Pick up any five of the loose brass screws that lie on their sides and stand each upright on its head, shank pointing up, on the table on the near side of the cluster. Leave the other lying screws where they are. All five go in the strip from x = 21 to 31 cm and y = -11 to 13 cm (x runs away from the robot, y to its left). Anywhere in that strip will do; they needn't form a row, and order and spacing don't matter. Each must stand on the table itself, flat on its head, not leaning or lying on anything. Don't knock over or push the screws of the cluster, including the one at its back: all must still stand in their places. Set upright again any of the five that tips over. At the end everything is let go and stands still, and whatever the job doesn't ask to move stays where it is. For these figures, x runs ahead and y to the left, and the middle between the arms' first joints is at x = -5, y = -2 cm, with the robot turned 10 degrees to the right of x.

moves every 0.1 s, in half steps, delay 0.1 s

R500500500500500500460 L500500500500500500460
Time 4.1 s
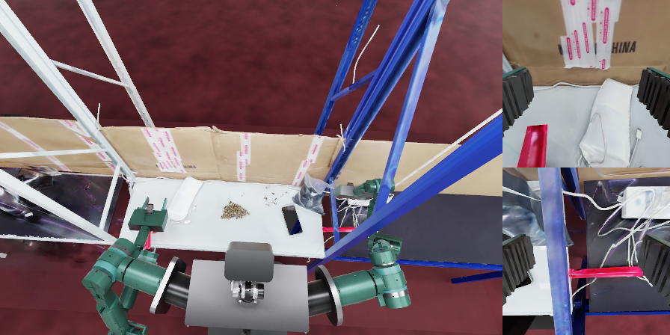C562 R618821375500597524600502490080e635797313 L388817371504538592600502495080e381795230

R496504498500498500460 L500500498500500500460
R496504496500498500460 L500500498500500500460
R496502498498500500464 L500500500500500500460
R496502498498500500475 L500500500500500500472
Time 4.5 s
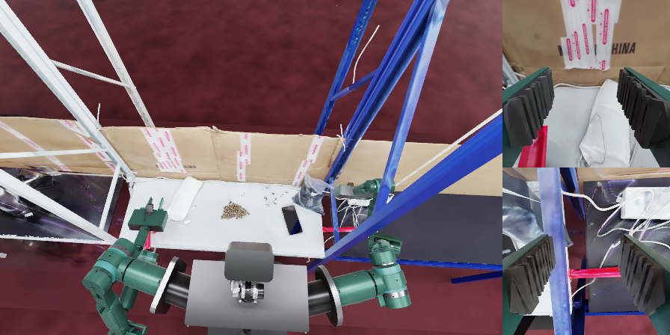C562 R618821375500597524600502490042e635797313 L388817371504537593600502495042e381795230

R498502498500500500487 L502500498500500500483
R498502498500500500495 L502500498500500500494
hold
hold
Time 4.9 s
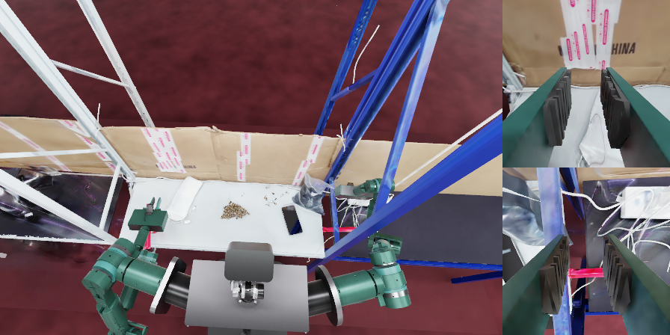C562 R618821375500597524600502490025e635797313 L388817371504537593600502495022e381795230

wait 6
R508506500500500498500e506500494
R534518496499500490500e525502481
R568534489501500478500e548500464
R599548481500498468500e569496446
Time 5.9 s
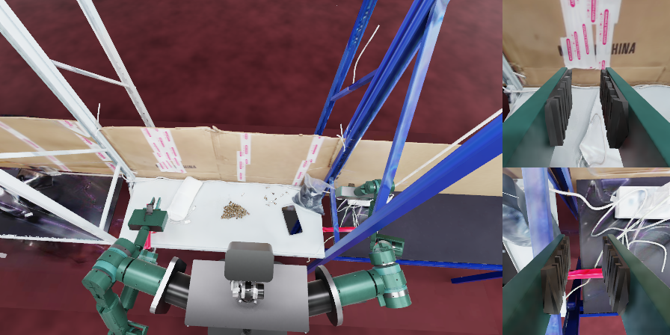C562 R623824375506597524599497490024e639797310 L388817371504537593600502495021e381795230

R623552474498494458500e585486436
R643550467497486450500e598470427
R652546460495478446500e608454420
R652538454493470444500e610434422
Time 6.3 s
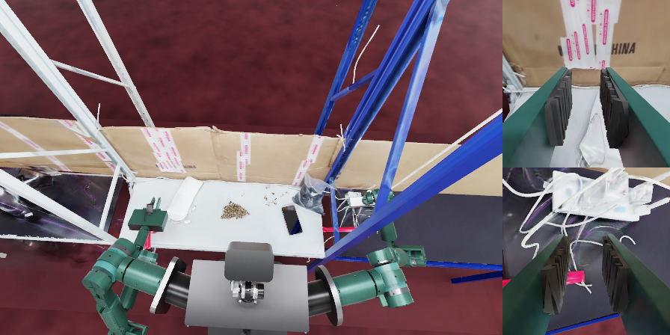C562 R651834369535590525593464497024e657792296 L388817371504537593600502495021e381795230

R644530455489458442500e609414430
R626526456485448445500e599398445
R602524455479438449500e588384466
R574528450472432455500e574378488
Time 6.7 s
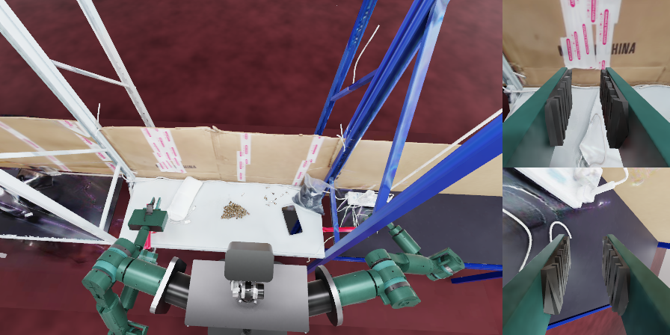C562 R680841360559572536566431530024e679774283 L388817371504537593600502495021e381795230

R547538444464428464500e557378511
R525548433459424474500e540384532
R506556418453426482500e524396549
R495562400451432488500e507418562
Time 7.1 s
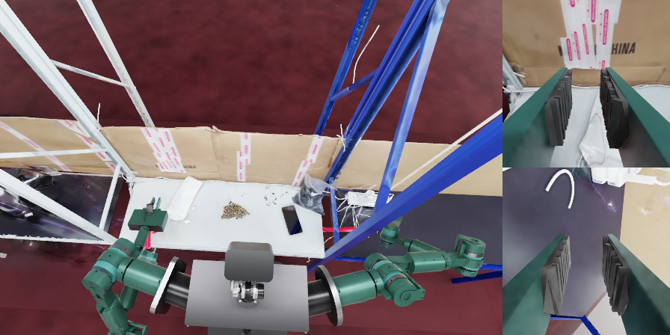C562 R688850348552570549519435573024e690749286 L388817371504537593600502495021e381795230

R488558388450438495500e495434568
R488548384452446498500e489452567
R490538388456454500500e483468565
R491530396460464500500e483482553
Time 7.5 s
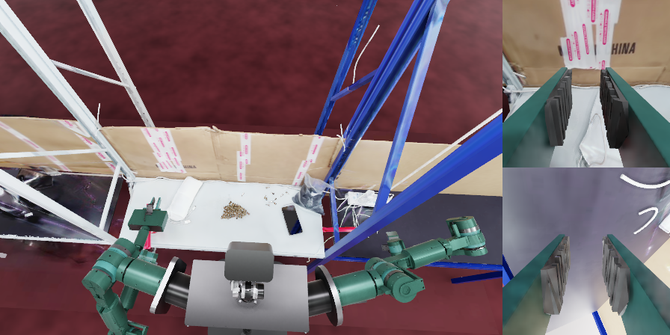C562 R685862325535585540479465591024e690735299 L388817371504537593600502495021e381795230

R494516426472474501500e486490539
R498508454484486503500e491494522
R499502484494496500500e496498508
hold
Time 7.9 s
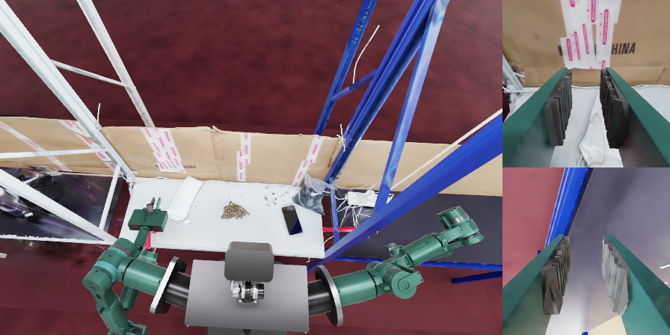C562 R684866311528592529465482592024e687733306 L388817371504537593600502495021e381795230

hold
hold
hold
R502500500e502502496
R506500500504504500500e505504486
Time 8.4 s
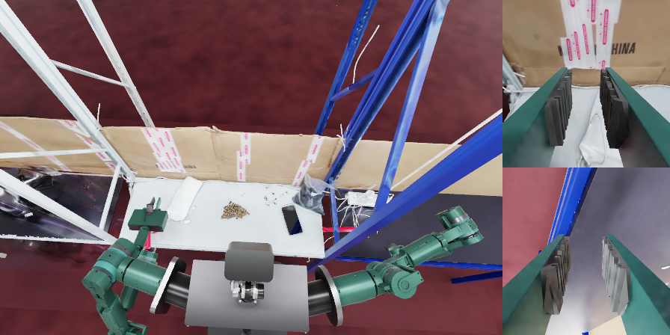C562 R684866310528592529464482592024e687733306 L388817371504537593600502495021e381795230

R510498501508510498500e511508473
R516496495512516495500e514512459
R518496493514520495500e515518447
R515498489516524495500e517524437
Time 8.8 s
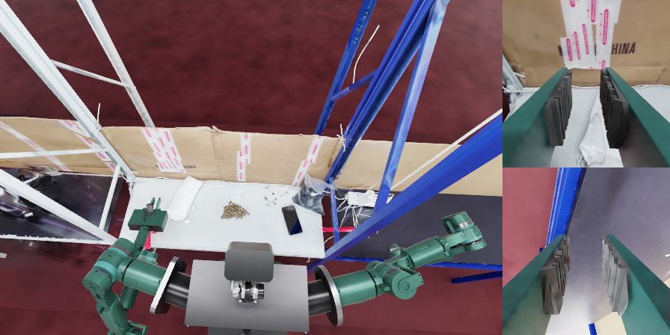C562 R687865310533589532472477593024e689735300 L388817371504537593600502495021e381795230

R511500487520528495500e514534427
R509502478520532495500e510542419
R497506476520536497500e504552414
R490510464520540497500e493562410
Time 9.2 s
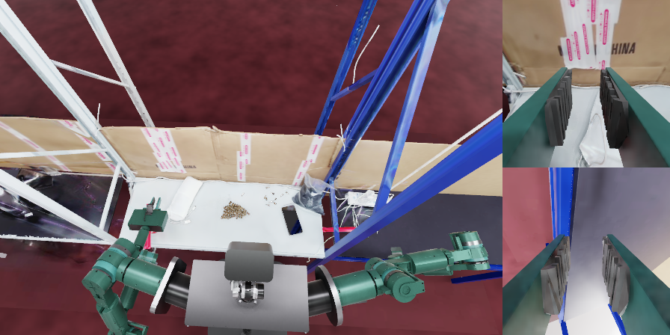C562 R690864307544582536491464593024e692743284 L388817371504537593600502495021e381795230

R476514461520542497500e481576409
R456520460518542499500e469586409
R438524457518544501500e454594416
R420526458516546505500e438602423
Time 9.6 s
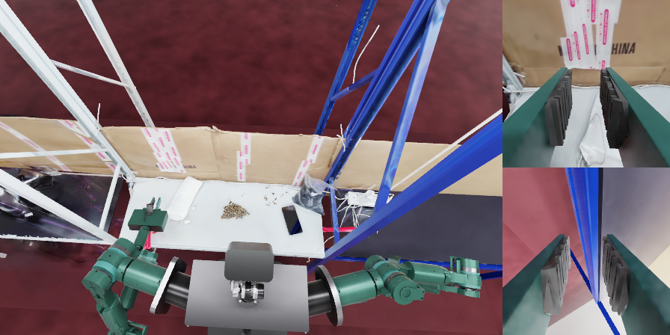C562 R684867298557576531519451585024e687759265 L388817371504537593600502495021e381795230

R398528463514546507500e422606432
R378526468512546507500e405612447
R358524473511544511500e392610459
R343516482509542516500e378604472
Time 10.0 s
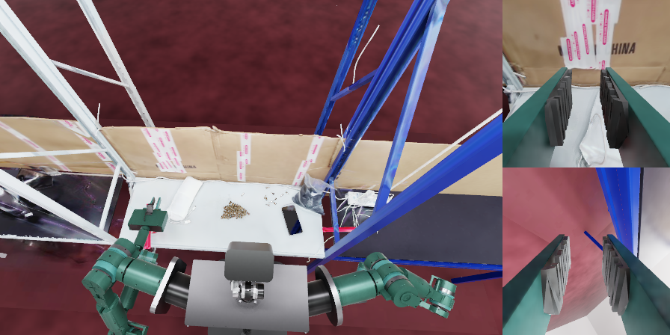C562 R662872289563576518548444567024e670782251 L388817371504537593600502495021e381795230

R329504489507542516500e367596487
R320494495505540518500e356588501
R314482503503534520500e352572511
R314466507501530522500e351558522
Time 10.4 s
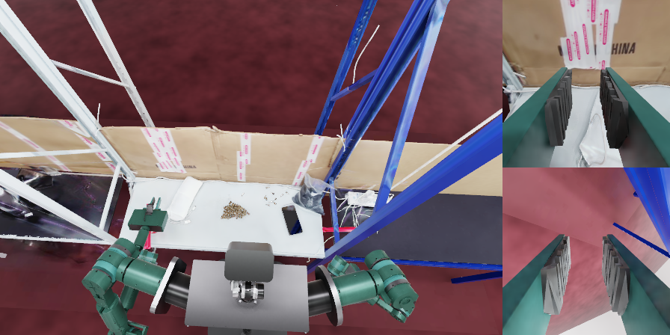C562 R626872286557582503572448546024e641801249 L388817371504537593600502495021e381795230

R316452509501528522500e349544528
R322440511499526522500e351528533
R332430512499522524500e358514537
R346424512499518522500e368502539
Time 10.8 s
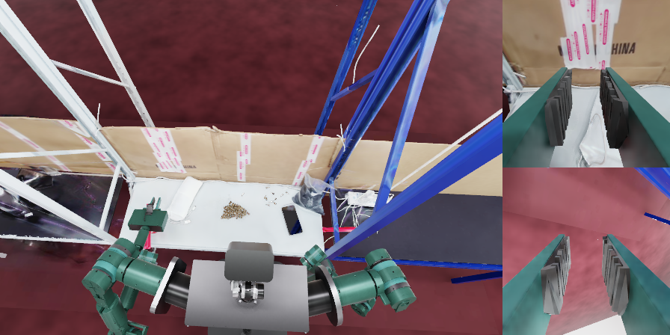C562 R588862287543590492588461529024e610810254 L388817371504537593600502495021e381795230

R360418507497514520500e376492538
R376416506497512520500e386482536
R392420503497510518500e401478531
R410426501497508516500e415476526
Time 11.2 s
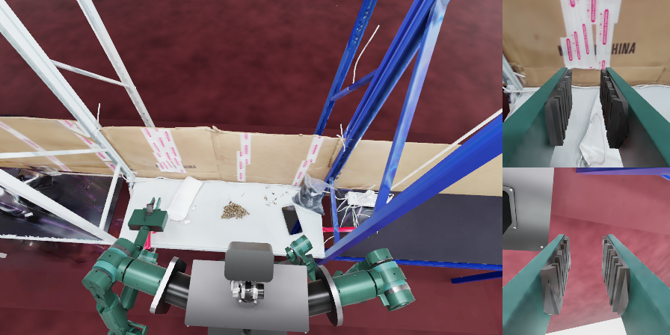C562 R560844288528595485595475519024e585808262 L388817371504537593600502495021e381795230

R428434500499506514500e431476521
R444446499499504512500e447478517
R460462500498502508500e463484512
R476478501e478490507
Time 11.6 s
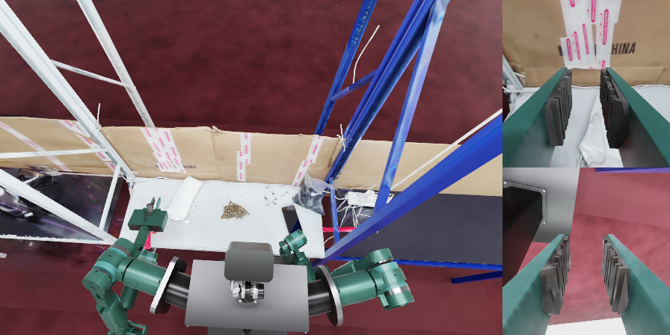C562 R546832287519597482598484515024e571803266 L388817371504537593600502495021e381795230

R490490502e492496502
R496496502
hold
hold
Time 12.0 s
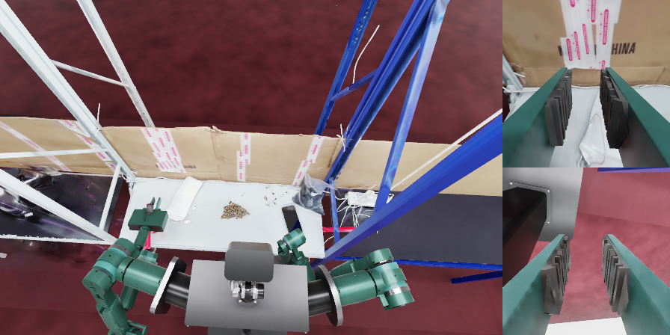C562 R544830287518597482598485514024e569802267 L388817371504537593600502495021e381795230

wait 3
R498504508502498502500e502500502
R496514534504496500500e499500512
R493526566504492498500e491498528
R493536596506488496500e488496541
R496544622506484494500e485492553
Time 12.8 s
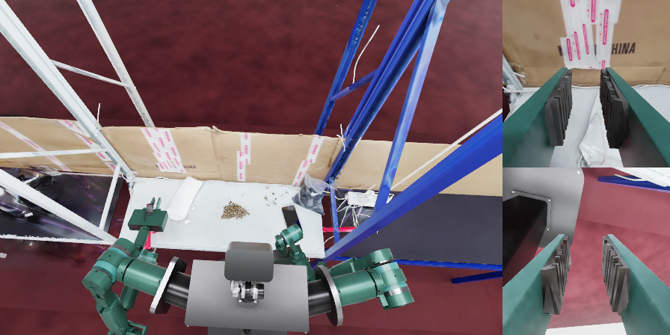C562 R543834298519597486597484519024e567802271 L388817371504537593600502495021e381795230

R501550642506482496500e485488563
R508554654504480498500e483486569
R516556659502476498500e482480575
R520556657500474500500e482474579
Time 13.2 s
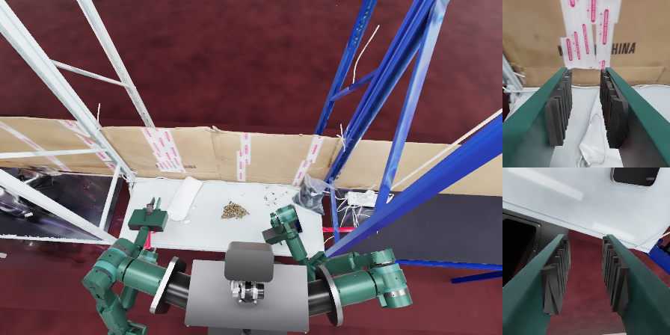C562 R544847333524597492591481537024e563798287 L388817371504537593600502495021e381795230

R520556651498472504500e484470581
R515552639498472508500e486464579
R508548626499472512500e486462575
R500542610499472516500e488458571
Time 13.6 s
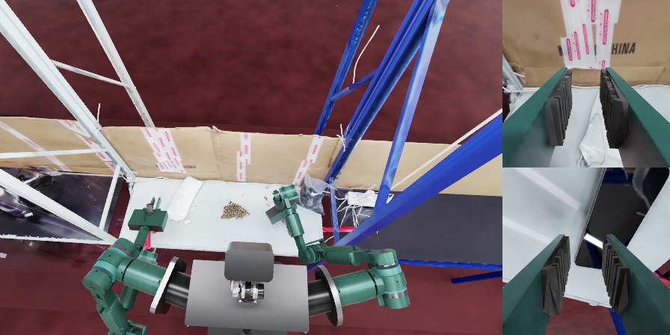C562 R548858360521598495583485554024e560792301 L388817371504537593600502495021e381795230

R489538593499472518500e489458565
R480530577501474518500e493458556
R473520561501478518500e494464548
R470512548503482516500e496468538
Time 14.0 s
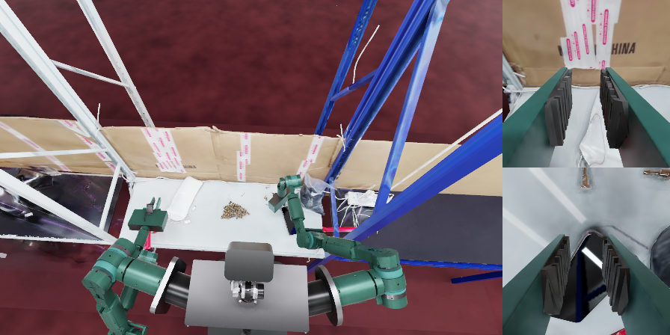C562 R544866381507600498569497572024e558783315 L388817371504537593600502495021e381795230

R474506535503488512500e497476526
R483502519502492508500e499484516
R494500508e498496504
hold
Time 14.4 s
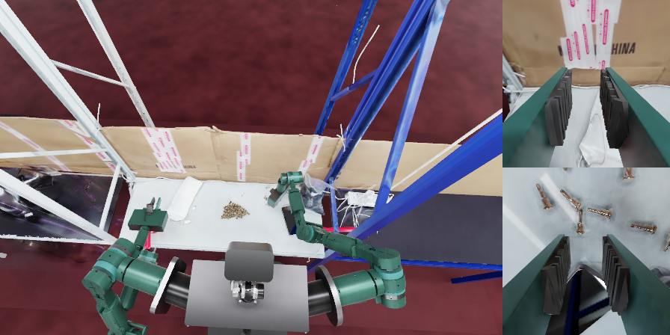C562 R540867386500600500564500577024e558779320 L388817371504537593600502495021e381795230

hold
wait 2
R498510498498504500500e502496506
R492530494498508498500e507496512
R490532495500508498500e506496510
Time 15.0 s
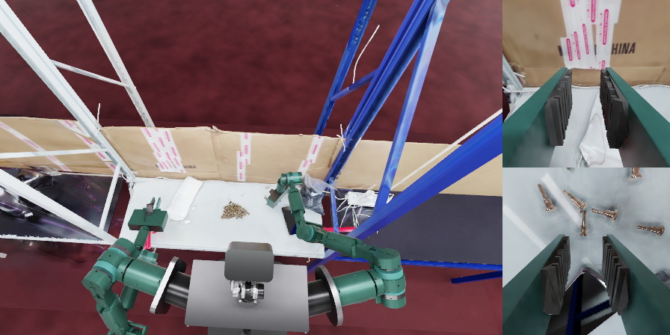C562 R539869385500600499566501575024e558779320 L388817371504537593600502495021e381795230

R496514498e502500504
hold
hold
hold
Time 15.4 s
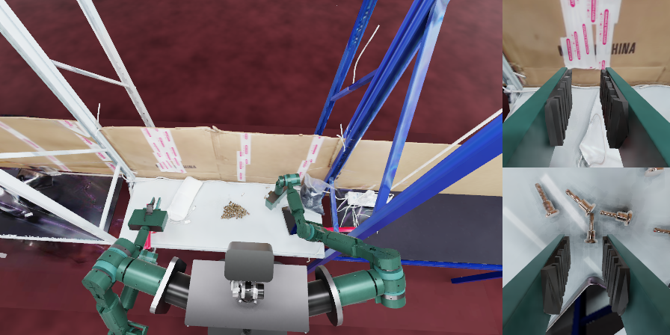C562 R538872384501600499568500574024e559778321 L388817371504537593600502495021e381795230

hold
R502508502e506500506
R504522506500504502500e515500513
R504524508e515500515
R502510504e506500508
hold
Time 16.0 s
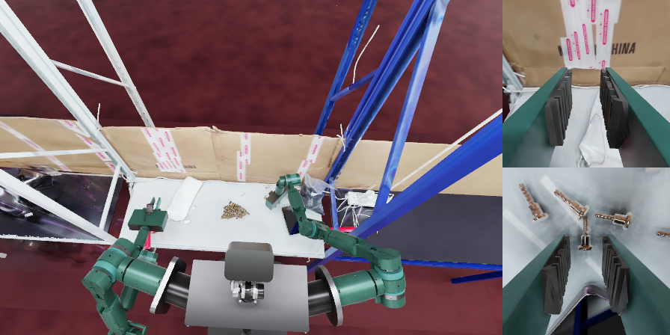C562 R539875385500600499569501572024e561778324 L388817371504537593600502495021e381795230

hold
hold
hold
R500500502502500500485
R500500502502500500485
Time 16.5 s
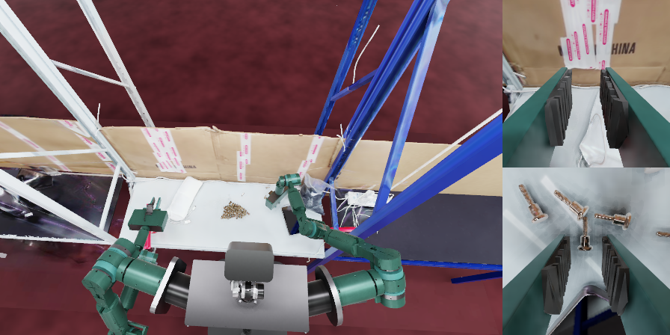C562 R539875386500600499569501572020e561778324 L388817371504537593600502495021e381795230

R500502500500500500493
hold
hold
hold
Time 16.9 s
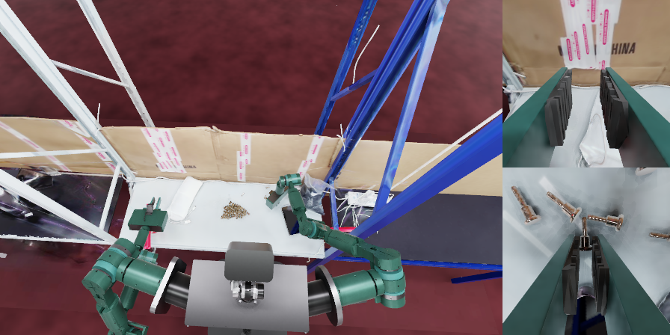C562 R539875386500600500569500572010e561778323 L388817371504537593600502495021e381795230

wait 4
R498484500e494500494
R498456500e479500483
R500452498e477498481
R498476498e490498491
R500496498
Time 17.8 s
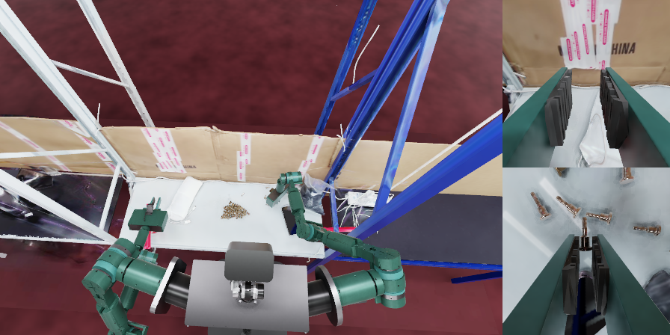C562 R539868387500600500569500572010e558778321 L388817371504537593600502495021e381795230

hold
hold
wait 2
R498500498500498500500e500500500
R494502492498494504500e500502498
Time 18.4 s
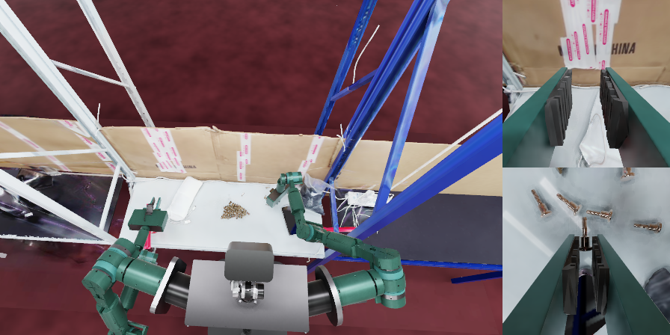C562 R540868386500600500569500572010e558778320 L388817371504537593600502495021e381795230

R485504483494488508500e502506496
R479504473493484512500e502508494
R474504467493480516500e501512488
R470504461491476520500e501514486
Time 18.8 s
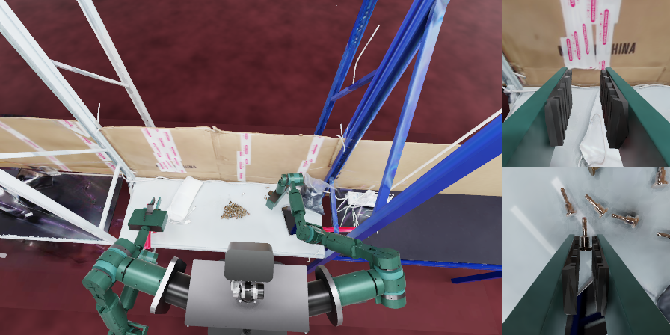C562 R536869382493600495561508579010e558780319 L388817371504537593600502495021e381795230

R466500460493472522500e503514486
R462496458495470526500e503518482
R460494456496466530500e503516480
R460490458500466532500e503516480
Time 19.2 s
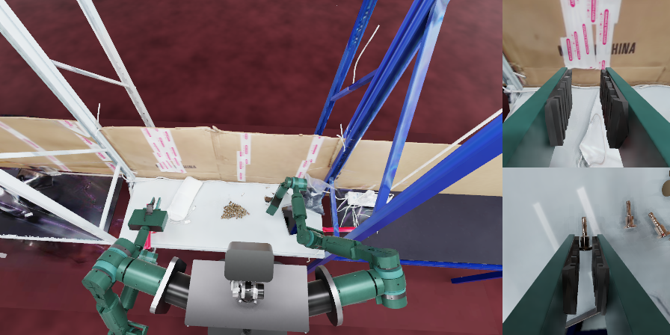C562 R528869373477596487538521590010e559783315 L388817371504537593600502495021e381795230

R460484460504466534500e503518476
R460480462506466534500e503518478
R464478466508468534500e503516478
R468474470512470533500e503516478
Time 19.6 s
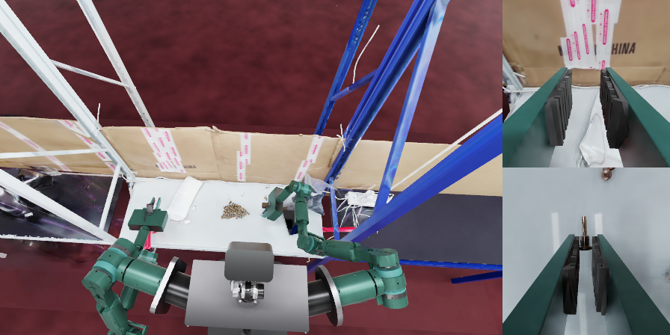C562 R520865365457588481506524597010e559787311 L388817371504537593600502495021e381795230

R473474471514472533500e503516476
R475474475516474531500e501514480
R479474479515478527500e501512482
R483476483513482523500e501510484
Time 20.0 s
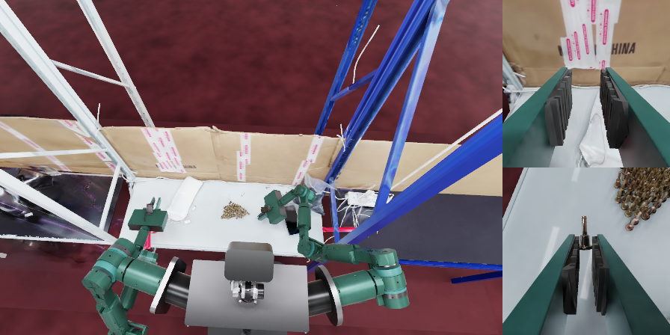C562 R513858359439577479478509597010e560790306 L388817371504537593600502495021e381795230

R487480487513486517500e501508488
R492484490511490513500e501506490
R496492494504494508500e502502496
Re500500500
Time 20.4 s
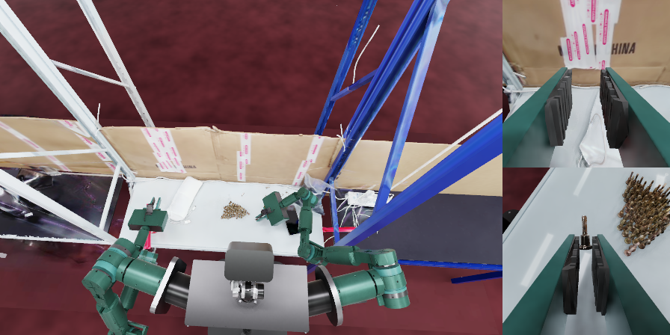C562 R511855357434572479471500596010e560792303 L388817371504537593600502495021e381795230

hold
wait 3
L506500504e500504504
L529500511500508502500e499508512
L557502519502518506500e495514522
